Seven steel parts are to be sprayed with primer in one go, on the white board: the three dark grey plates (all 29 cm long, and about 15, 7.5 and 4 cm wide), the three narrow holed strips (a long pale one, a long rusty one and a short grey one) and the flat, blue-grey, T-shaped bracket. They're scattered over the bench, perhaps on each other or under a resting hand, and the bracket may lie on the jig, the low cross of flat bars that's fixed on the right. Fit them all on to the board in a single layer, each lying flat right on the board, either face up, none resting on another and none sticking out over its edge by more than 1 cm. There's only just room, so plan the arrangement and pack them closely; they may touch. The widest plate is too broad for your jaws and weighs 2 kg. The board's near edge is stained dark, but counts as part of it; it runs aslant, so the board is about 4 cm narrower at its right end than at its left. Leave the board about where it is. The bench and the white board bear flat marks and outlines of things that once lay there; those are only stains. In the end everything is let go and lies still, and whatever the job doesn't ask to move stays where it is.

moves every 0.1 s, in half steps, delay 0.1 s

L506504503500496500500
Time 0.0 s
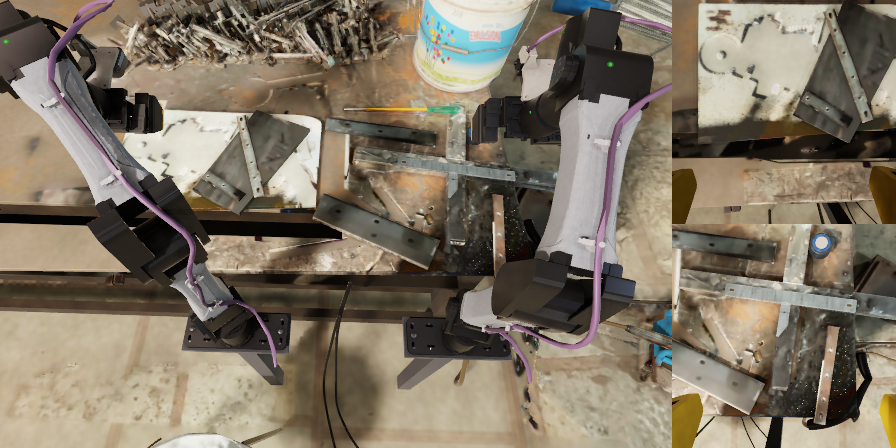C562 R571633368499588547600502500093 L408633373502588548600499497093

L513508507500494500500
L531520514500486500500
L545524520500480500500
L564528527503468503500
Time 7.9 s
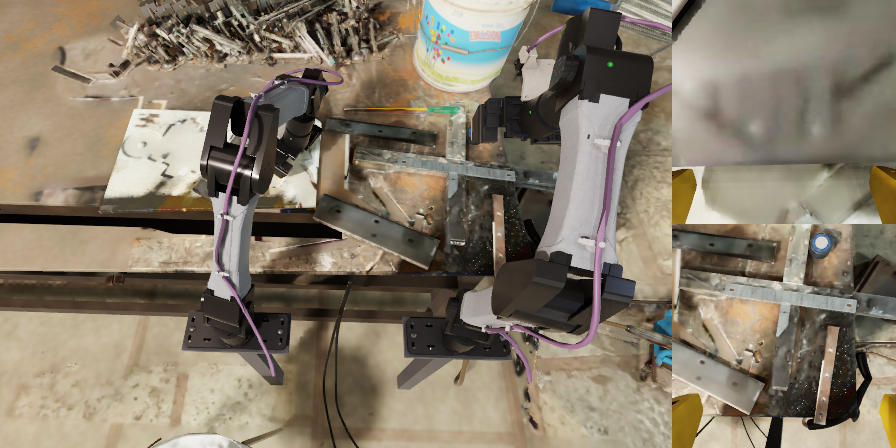C562 R571633368499588547600502500093 L470703408479597515552499585093

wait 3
L497500497
L497500497
L497498497
hold
L497500497
hold
hold
L494500500
L493498501
L483498506503496506500
L473496510506494508500
L465496516506488511500
L456496521506484511500
L446496528507478513500
L438496534507470513500
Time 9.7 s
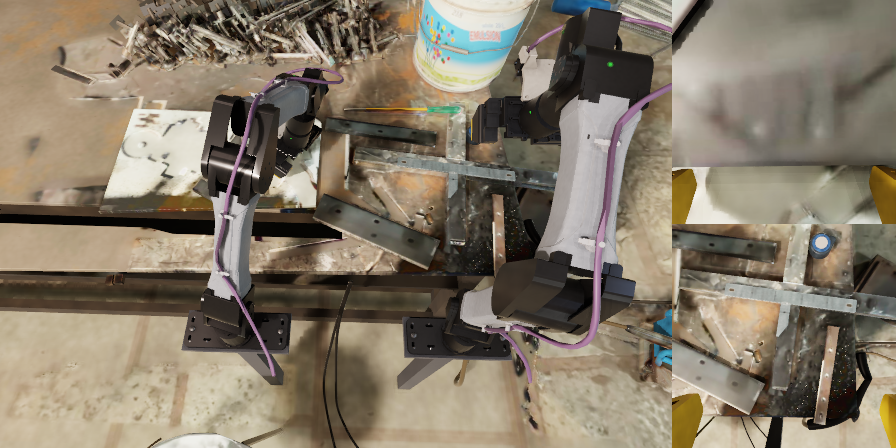C562 R571633368499588547600502500093 L469702408477597513551500586093

L429496540508464511500
L424498540507460513500
L419498535507460513500
L421498528506460514500
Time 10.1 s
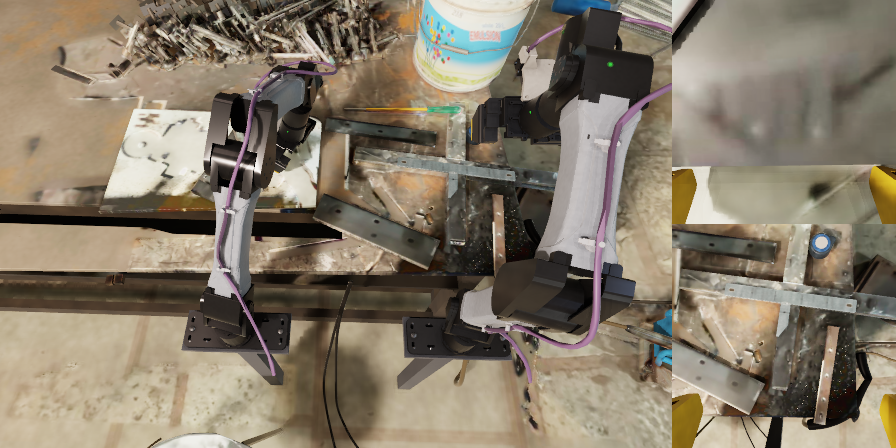C562 R571633368499588547600502500093 L465702413476597511541499591093

L421500523503460514500
L421502520503458514500
L419506516500460514500
L426514511497464511500
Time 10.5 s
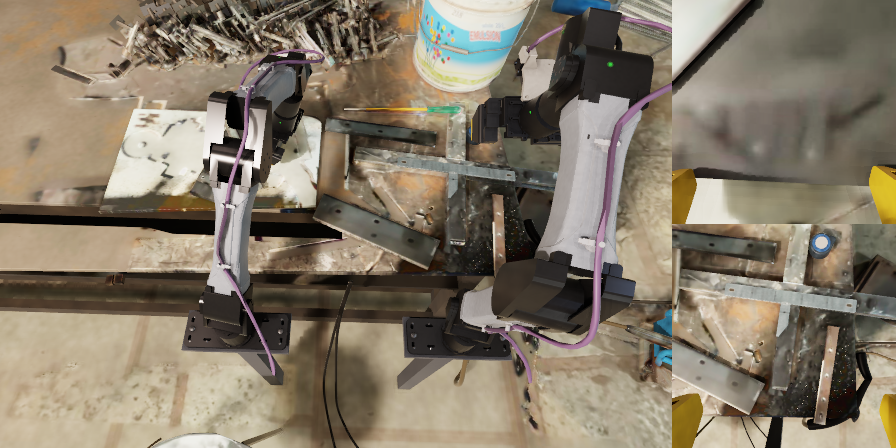C562 R571633368499588547600502500093 L457700418472595510524497597093

L441516503494470508500
L453516499493474507500
L456514493493478507500
L452514492494482506500
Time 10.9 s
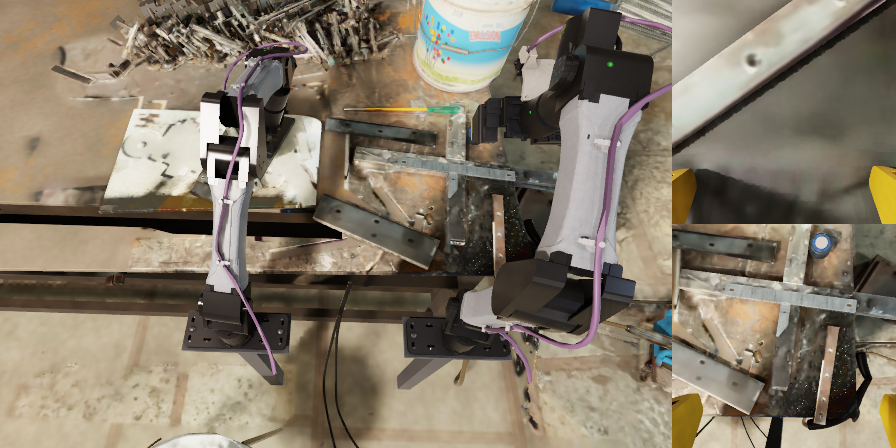C562 R571633368499588547600502500093 L450701420468595505512498599093

L462514490496488504500
L475516492496494501500
L500516494496498499500
L518518496497502494500
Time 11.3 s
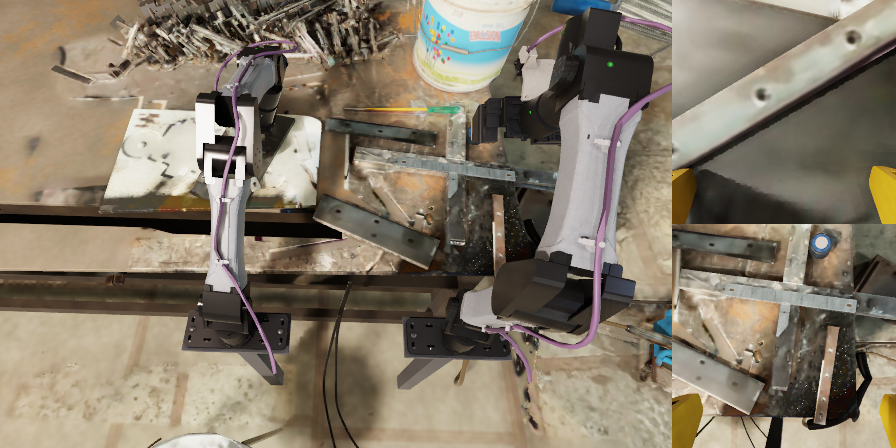C562 R571633368499588547600502500093 L446701420468595504508499600093

L525518497499502493500
L525518497499502493500
L524518499499502493500
L523518497499502493500
L518518499499500493500
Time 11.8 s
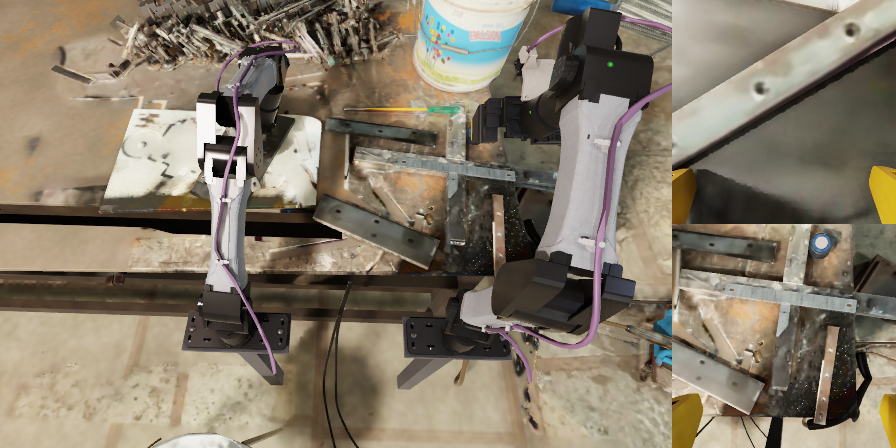C562 R571633368499588547600502500093 L447701420468595504509499600093

L517518497499500493500
L517518497499500493500
L517518497499500493500
L517518497499500493500
L516518499499500493500
L514516497497500494500
L511508500499500496500
L510502501
L508484503503500497500
L507466504504500499500
L518456501506506500500
L530446499506512500500
L547446490504522501500
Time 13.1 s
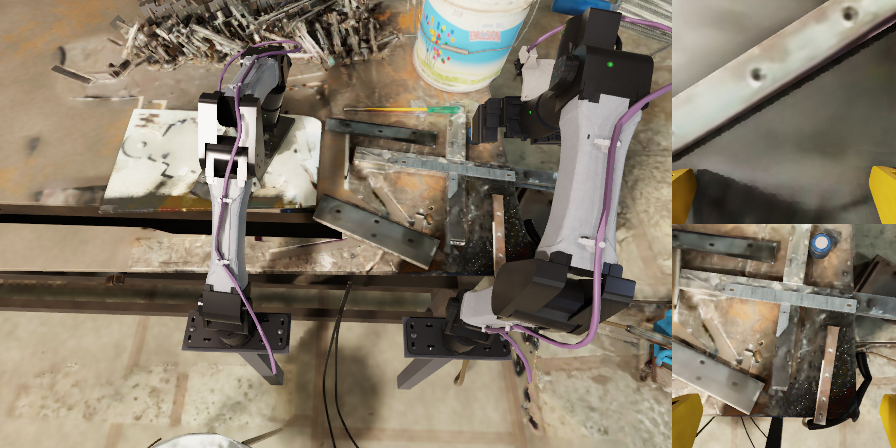C562 R571633368499588547600502500093 L451700420470595505511498599093

L557446483503528500500
L562446477501534499500
L564446479503536497500
L551452486506532497500
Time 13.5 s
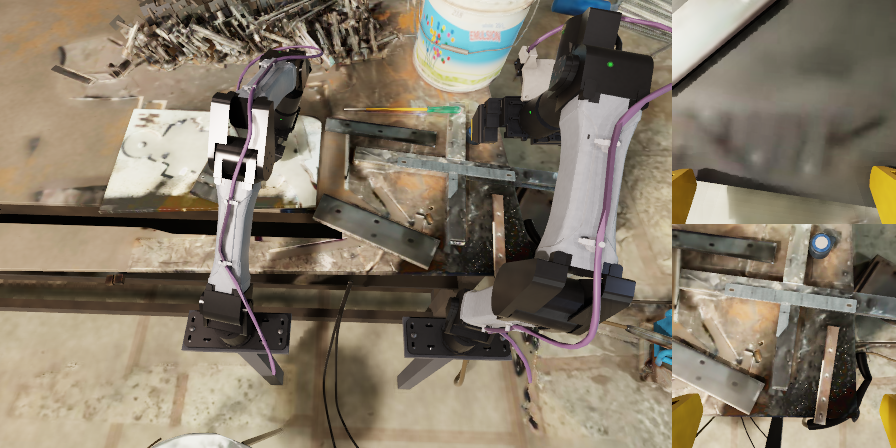C562 R571633368499588547600502500093 L462700416471596505525502597093

L541460493507528499500
L520472503510520499500
L506478511513512499500
L494482517514508500500
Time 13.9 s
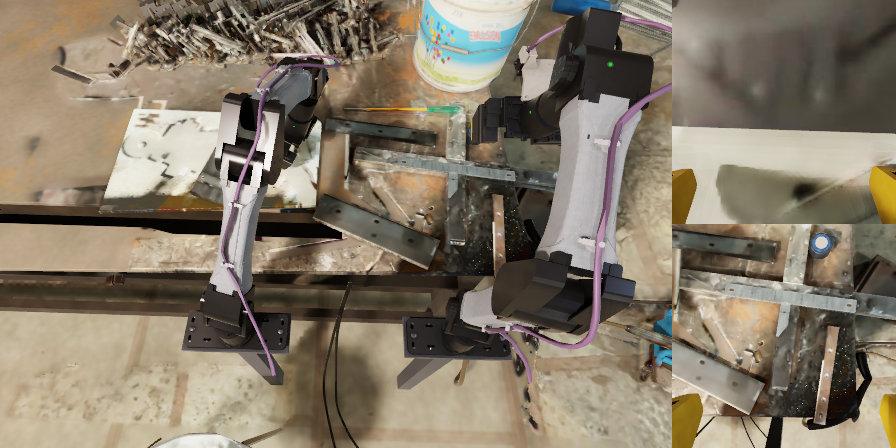C562 R571633368499588547600502500093 L468703413473596505534505594093

L492484520514506500500
L490490518514506500500
L489496517511506500500
L489498514510506501500
